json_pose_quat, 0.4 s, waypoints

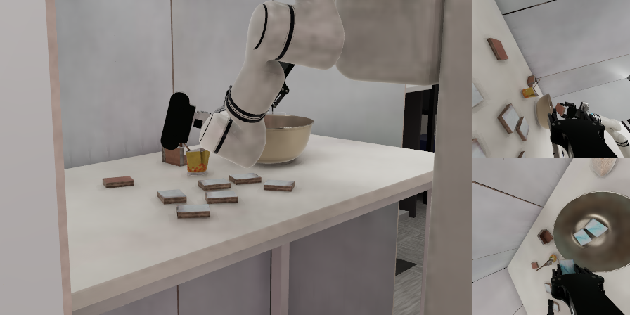R 438 -149 151, 31 50 -81, -56 -59 -58, 41. L 355 29 154, 71 -71 -1, -18 -20 96, 61. Camera -524 913 326, 68 -70 -21, -72 -70 0
{"right": {"position": [0.438, -0.149, 0.151], "rotation": [0.303, -0.891, 0.334, -0.058], "gripper": 0.041}, "left": {"position": [0.355, 0.029, 0.154], "rotation": [0.607, 0.688, 0.179, 0.354], "gripper": 0.061}}

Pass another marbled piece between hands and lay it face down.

{"right": {"position": [0.384, -0.084, 0.171], "rotation": [0.420, -0.731, 0.509, 0.174], "gripper": 0.034}, "left": {"position": [0.332, 0.010, 0.169], "rotation": [0.672, 0.638, 0.207, 0.313], "gripper": 0.063}}
